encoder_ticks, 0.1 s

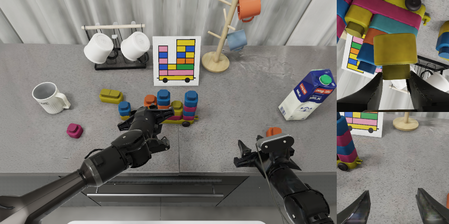R joints 9 44 -29 -2 17 2, 263 -244 135, 88 16 -45, 20 -98 3, 59. L joints -54 88 -73 51 48 85, 357 60 163, 83 -7 -56, -14 93 -33, 24. Camera -3 5 697, 55 -1 -84, 0 -100 1
2154,2544,1713,2027,2241,2068,59,1429,3048,1212,2634,2590,3019,24

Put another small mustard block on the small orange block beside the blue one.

2154,2544,1713,2027,2241,2068,60,1430,3037,1205,2727,2607,3112,0
